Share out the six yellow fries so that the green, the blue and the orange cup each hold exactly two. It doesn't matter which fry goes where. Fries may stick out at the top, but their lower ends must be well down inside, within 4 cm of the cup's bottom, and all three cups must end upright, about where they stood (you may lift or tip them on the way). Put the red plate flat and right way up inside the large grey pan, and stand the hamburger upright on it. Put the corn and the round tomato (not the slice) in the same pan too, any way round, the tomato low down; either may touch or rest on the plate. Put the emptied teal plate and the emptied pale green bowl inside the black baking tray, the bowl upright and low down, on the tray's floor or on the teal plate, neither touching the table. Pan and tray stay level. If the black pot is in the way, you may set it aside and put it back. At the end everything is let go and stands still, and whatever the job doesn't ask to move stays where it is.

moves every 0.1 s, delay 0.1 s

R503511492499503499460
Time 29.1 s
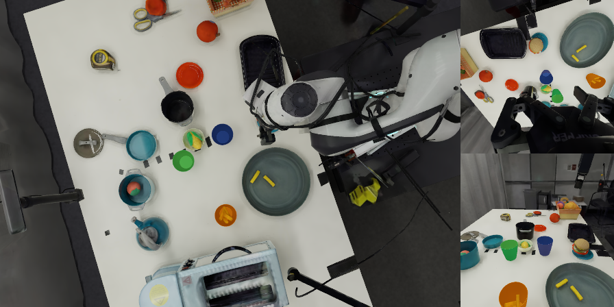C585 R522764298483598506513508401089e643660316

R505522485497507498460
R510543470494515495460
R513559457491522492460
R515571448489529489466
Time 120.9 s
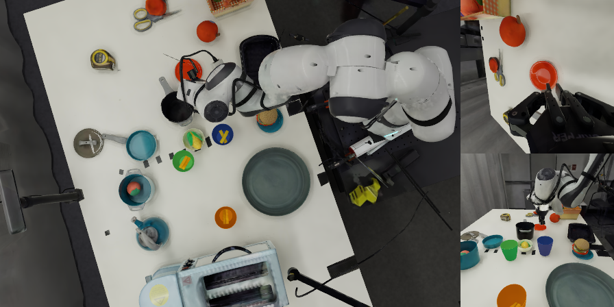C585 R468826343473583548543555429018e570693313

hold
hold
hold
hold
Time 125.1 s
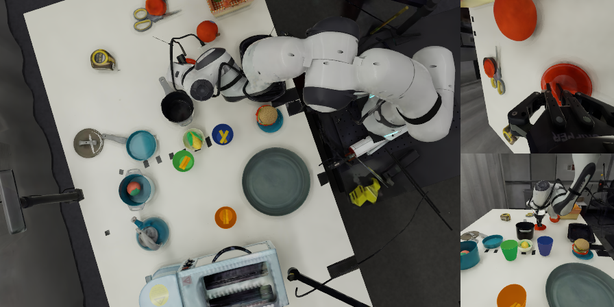C585 R456840361473584547542554428018e560711322

R502507500
R500500500
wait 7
R500501500
R500502500
R500503500
R500503500
R501504500
R501504500
R501505500
R501505500
R501505500
R501505500
R501505500
R501505500
R501505500
R501505500
R501505500
R501505500
R503505498
R505505497
R509505494
R513505491
R517505488
R521505485
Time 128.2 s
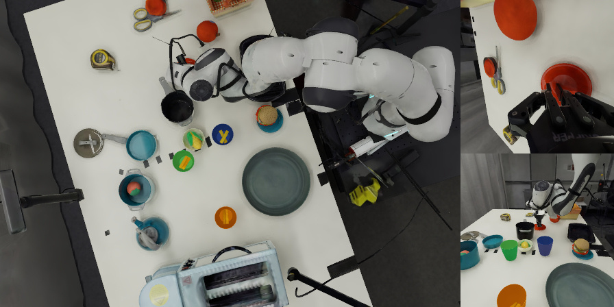C585 R456840361473584547542555428018e560711322

R525505483
R528505482
R529504483
R529504484
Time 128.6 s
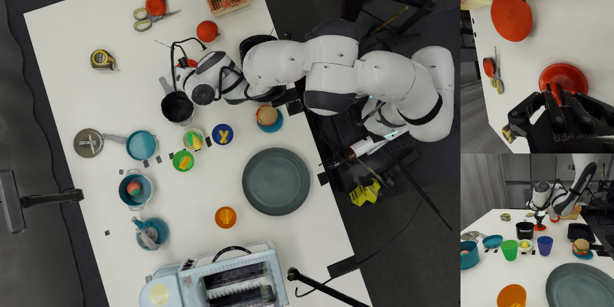C585 R458840358473583548542555428018e561709320

R525500488
R522496490
R521487490498497500500
R521478488498495501500
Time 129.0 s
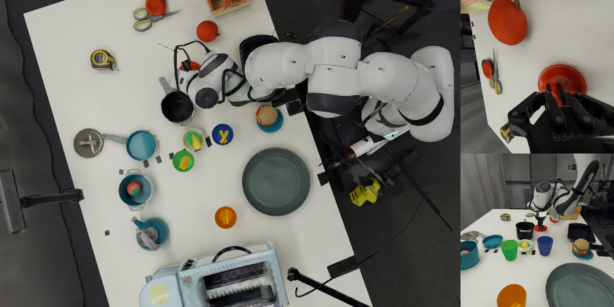C585 R462840356474584548542555428018e562706318

R528469478499491501500
R534461469499488501500
R540459462500487501500
R544461459500488501500
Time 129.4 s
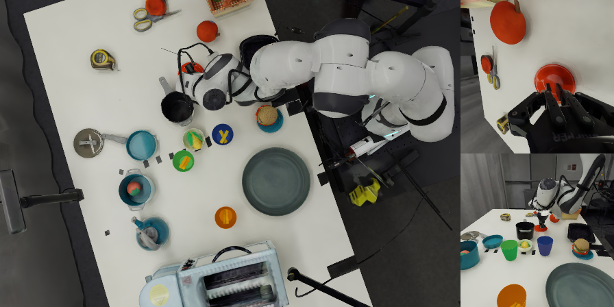C585 R466834349470584545550554432018e565700316

R541467466499491501500
R536474474499494501500
R527480485498497502500
R520485493498498502500
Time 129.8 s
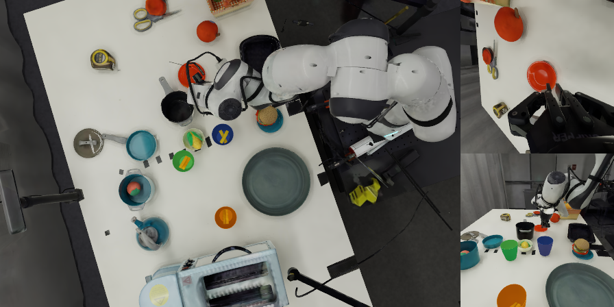C585 R474829341467584543555554436018e571692313

R515488497
R512490498
R510490498
R509490497
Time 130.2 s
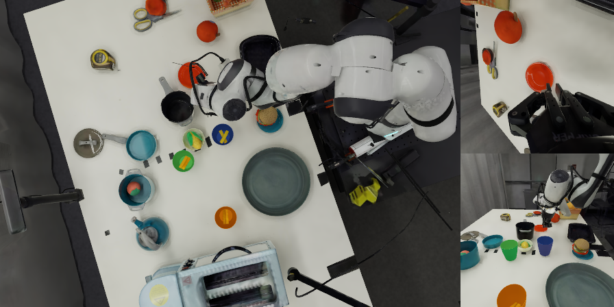C585 R475828340466584542555554436018e572690312

R508490498
R506492498
R503495498
hold
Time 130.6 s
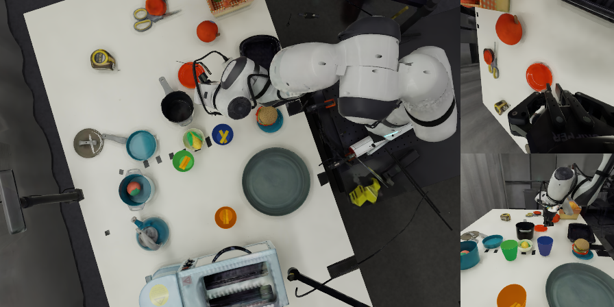C585 R478825340465584541554554436018e574688312

hold
R498502501
R498503502
R498502502
R498502501
R498503501
R498503501
R498503501
R498502501
R497502500
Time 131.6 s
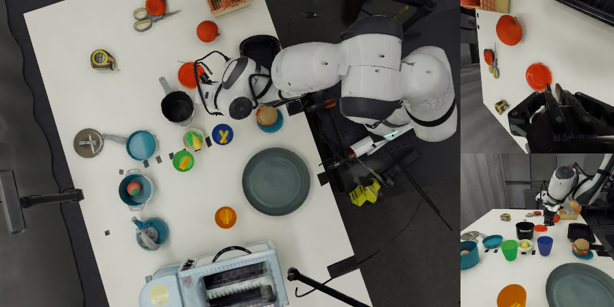C585 R478825340465584541555554436018e575687312

R497501500
R497501500
R498500500
hold
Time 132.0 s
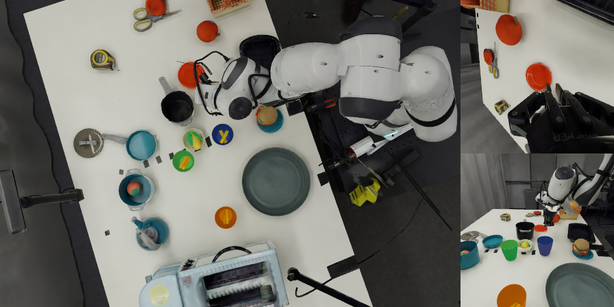C585 R478826340465584541555554436018e574688312

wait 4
R493511505
R485522509
R485531510
R486538509
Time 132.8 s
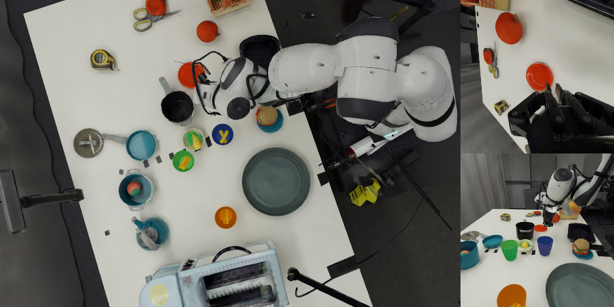C585 R475829341465584542555555436018e572691312

R490535505
R493530503
R494520501
R495512501
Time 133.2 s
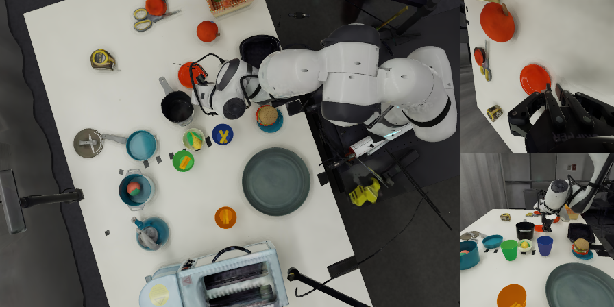C585 R474838342466584542555554436018e567697312

R495506502
R495503502
R494502504
R493502506
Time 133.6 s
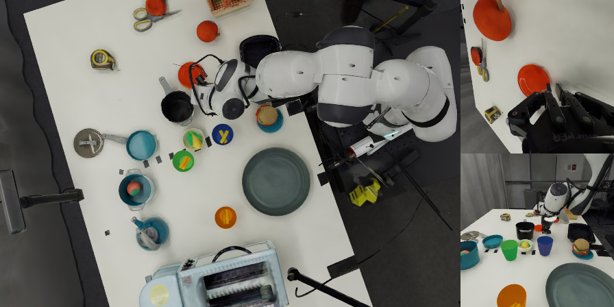C585 R473840343465584542555554436018e565700312

R493501507
R493501508
R494501508
R494501507
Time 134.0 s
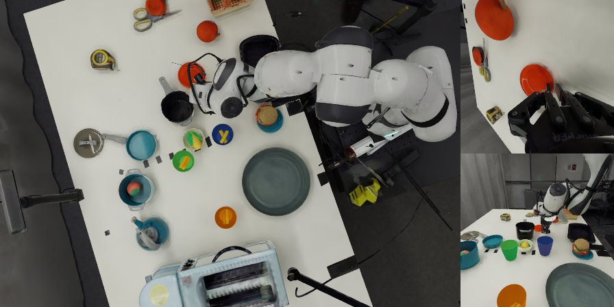C585 R471840344465584542554555436018e565701312

R495501505
R495502504
R497502502
R498502501
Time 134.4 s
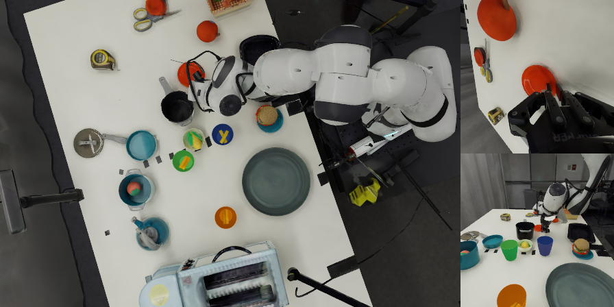C585 R470840346464583543553555436018e564702313

R499502500
R499501499
hold
hold
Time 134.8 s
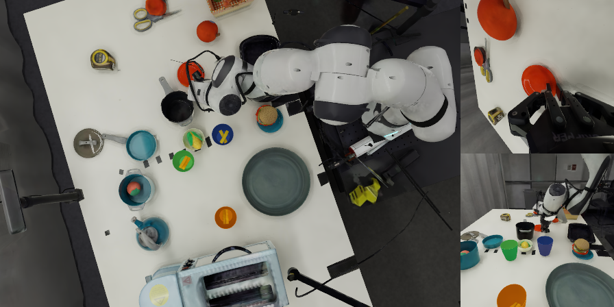C585 R470840347464583542554555437018e564702313

hold
hold
hold
hold
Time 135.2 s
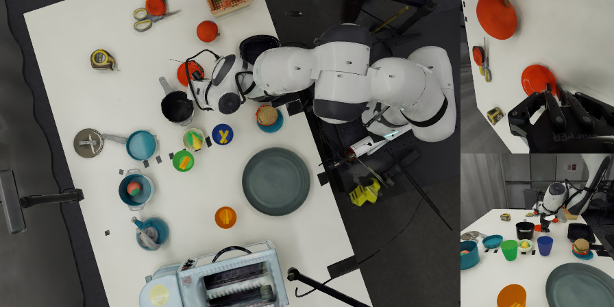C585 R470841347465584541555554436018e564702314

hold
R501502499
R501504500
R501505500
R501506500
R501506500
R501506500
R501506500
R501506500
R501506500
R501506500
R500506500
R501506500
R502499498
R504492496
R504481496495500496500
R505470497490500492500
R507461503485502487500
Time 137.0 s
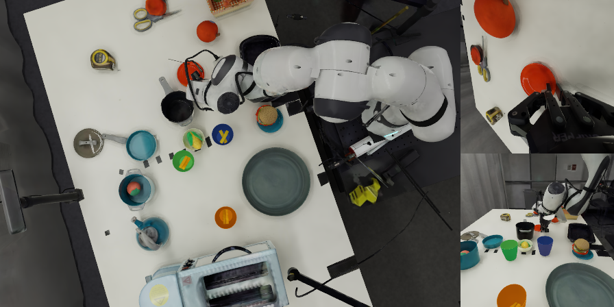C585 R468840344467587537556550434018e565700318

R511456511482504484500
R516458515479510482500
R517464514478515482500
R515474512478522484500
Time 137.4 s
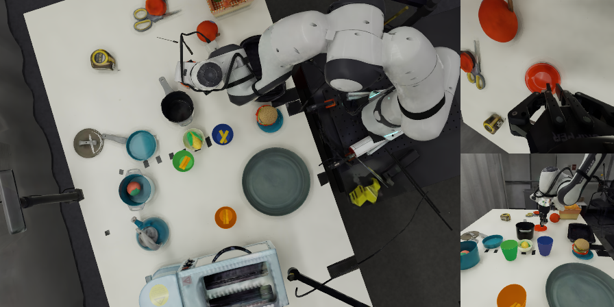C585 R469830348481596522555529422018e570696332

R512482510478527486500
R510490511481534490500
R507496512484538492500
R506501514484543494500
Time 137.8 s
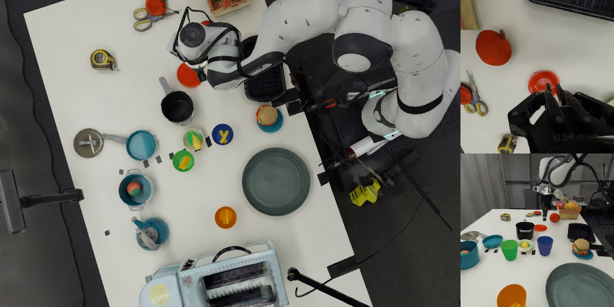C585 R472823355496600501527502404018e574696342

R505503513483546495500
R505503513479547498500
R505502513476547500500
R505502513475545503500
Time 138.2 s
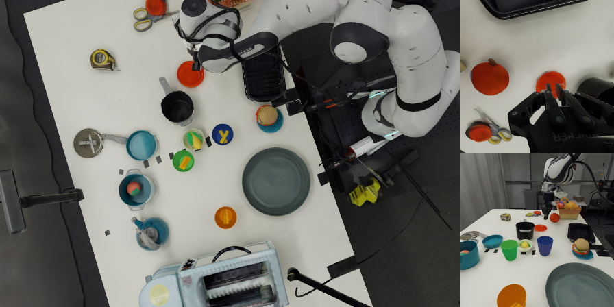C585 R472824359493598482482481404018e576698349

R504502512475543507500
R505504508477538509500
R507505504479533509500e522498525
R508505498485524507500e517498518
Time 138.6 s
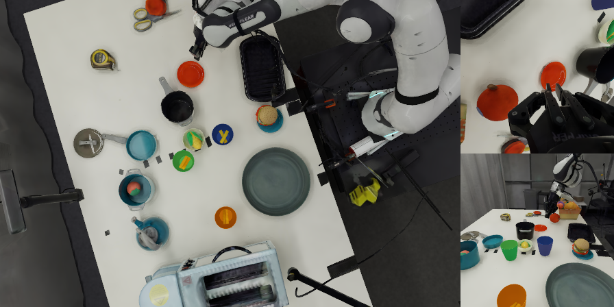C585 R471824365475590465452457423018e581700358

R508505495489517505500
R507503491494509502500
R507502489497504500500
R507502490
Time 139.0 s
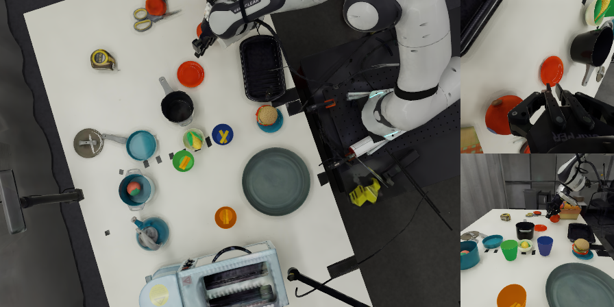C585 R471825367462584461443445439018e585701363

R507501490
R507502491
R508502491
R507501493
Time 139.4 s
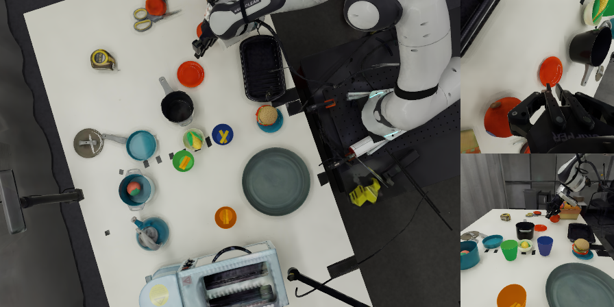C585 R471826366461583460442445440018e585701364

R506500495
R504498498
R503497500
R502497500
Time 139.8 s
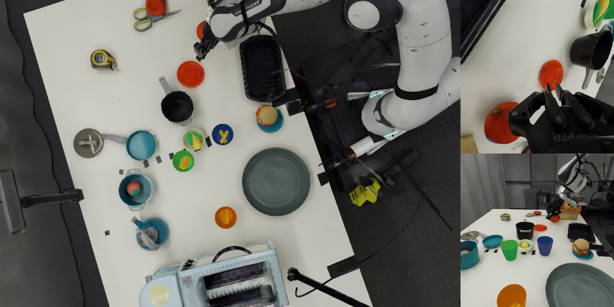C585 R472826365462583460442445440018e585701363

R501498501
hold
hold
hold
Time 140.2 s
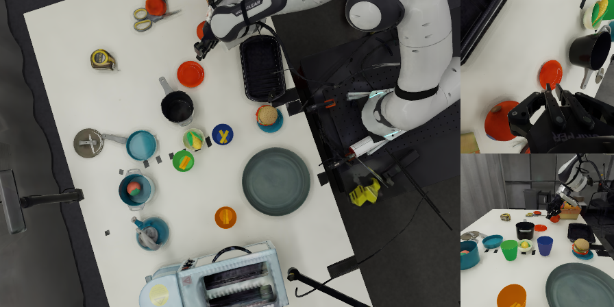C585 R473825364462584460442445439018e585700363

hold
hold
hold
hold
hold
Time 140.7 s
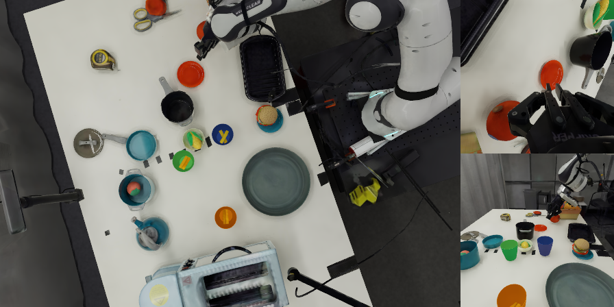C585 R473826365462584461442445440018e585700363

hold
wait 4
R499511500
R500524498
R499533498
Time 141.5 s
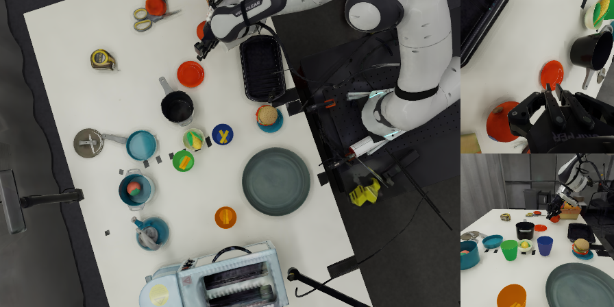C585 R473827365463584461441446440018e584701363

R498538498
R495536500
R494531501
R493523503501498503500
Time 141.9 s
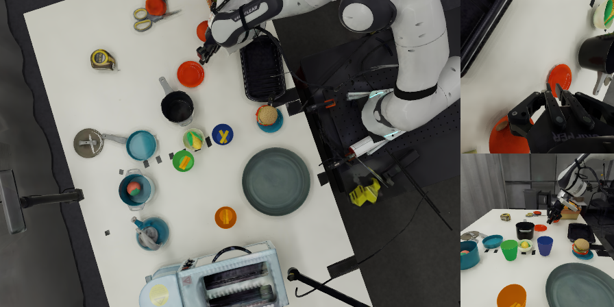C585 R475836363464584460440446441018e583705364

R493517503501498503500
R492513502501498503500
R492511501501498503500
R491509498502498502500
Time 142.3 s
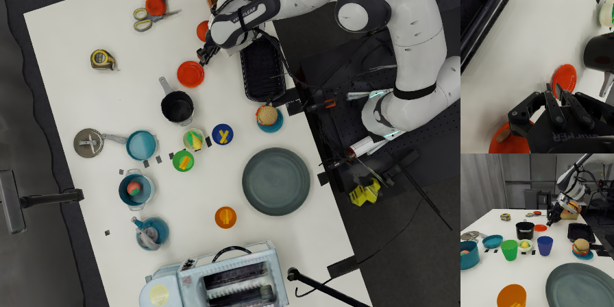C585 R474838364464584460440446441018e582707365

R489509497502498502500
R489508496502498502500
R488508495
R489508496
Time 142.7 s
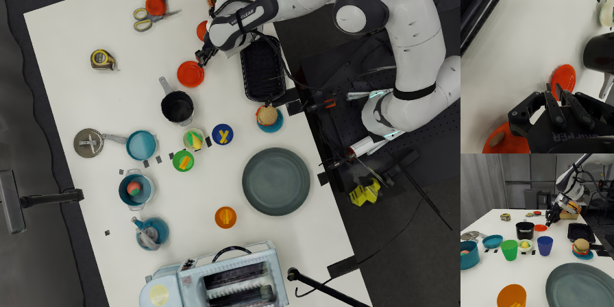C585 R472839362464584460441446440018e580708364

R490508497
R491508498
R492507499
R494507500
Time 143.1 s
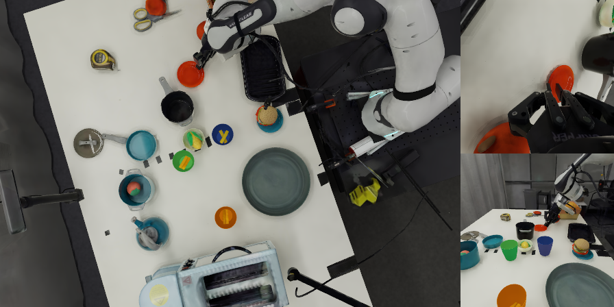C585 R471839360464584460442446439018e579708363

R495507501
R495507502
R495507502
R495507502
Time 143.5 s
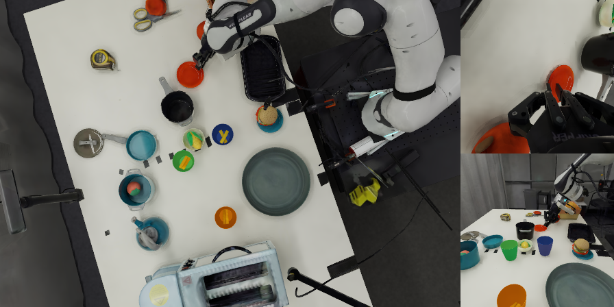C585 R470839360463584460442446439018e579709363

R496507501
R497506500
R498503500
hold
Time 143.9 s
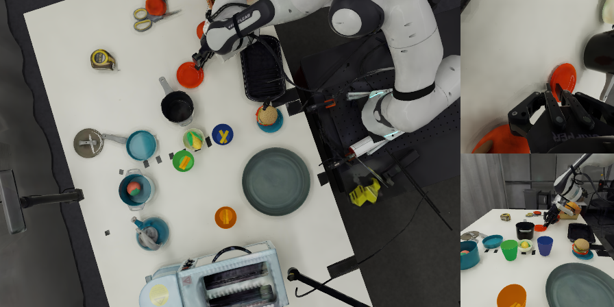C585 R469841361463584461442446439018e578710364

hold
hold
hold
R501500499499500500482
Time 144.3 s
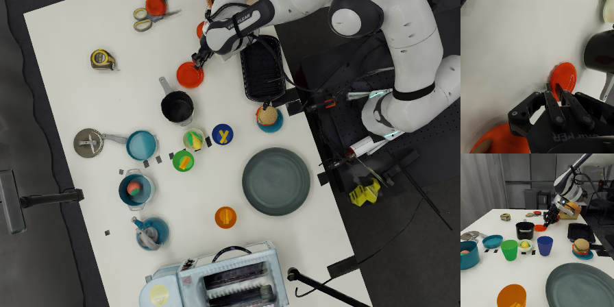C585 R469841361463584461442446439018e578711364

R501500498499500500482
R501500498499500500484
R501498499499500500492
R501492500500500500493
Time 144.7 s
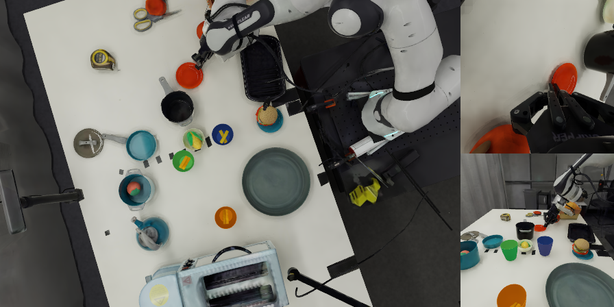C585 R469841360463584461442446439007e578711364

R501485500500500500493
R502474500
R503464500
R505463501
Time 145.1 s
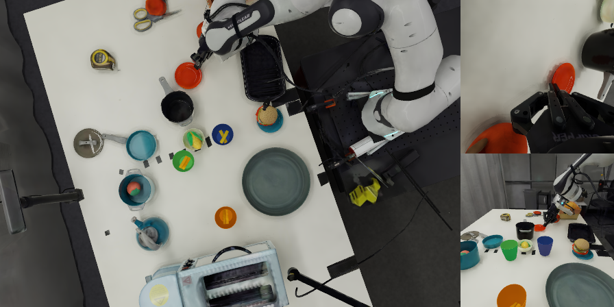C585 R467838361462584461442445440006e579709363

R509466499
R513475497
R514483496
R514489495
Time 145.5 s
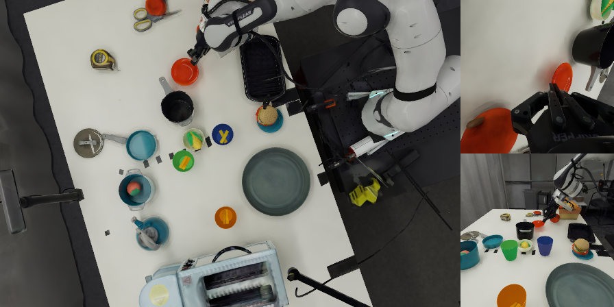C585 R466832362461584462442445439006e580706362

R514491495
R513491495
R513491496
R511490497
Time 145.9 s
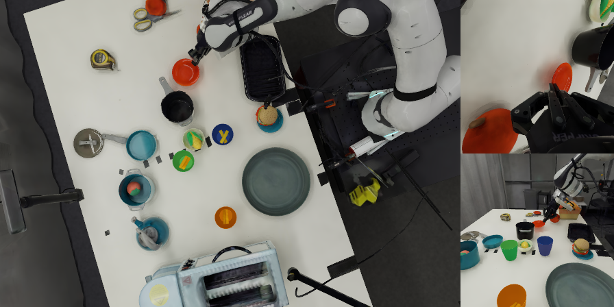C585 R468831361462584461442446439006e581705362

R508492498
R504495498
R501498498
R499501498
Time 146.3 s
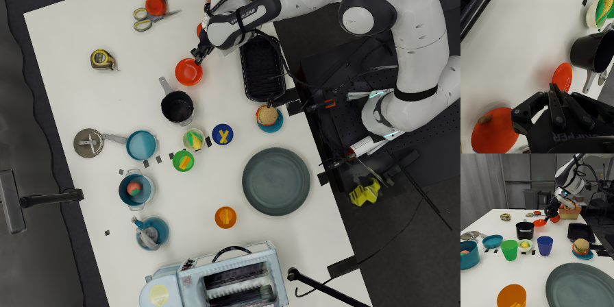C585 R470829361463584461442446439006e582702362

R498502499
R497502500
R497501501
R496501501
R496501501
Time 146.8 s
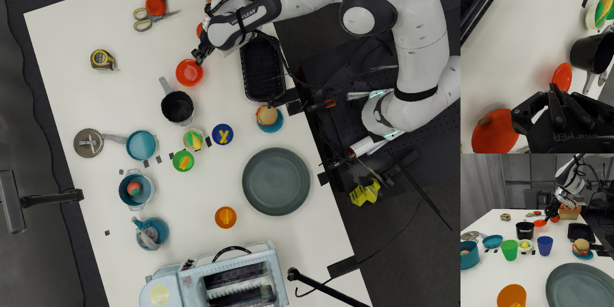C585 R470829360464584461442446439006e582702362

R497501501
R497501501
R497501501
R497501501
R497501501
R497501501
R497502501
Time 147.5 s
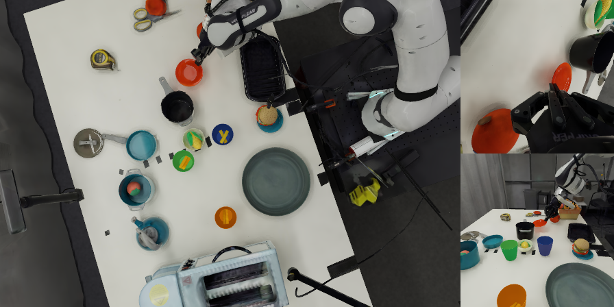C585 R470829360463584461442446439006e582702362

R498502500
R498502500
R499502500
hold
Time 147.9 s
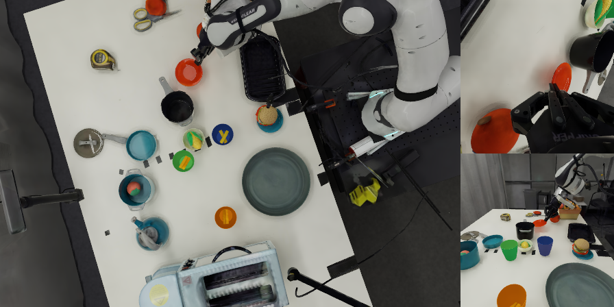C585 R470829361463584461441446440006e582702362

hold
hold
hold
hold
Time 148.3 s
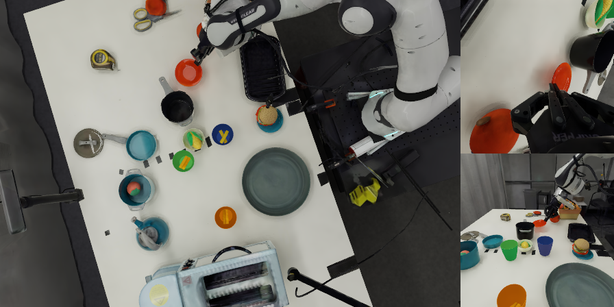C585 R469829360463584460442446439006e582702361

R499490499
R498479498
R496456496
R497436494
R499419492500497498495
R503411490501493496495
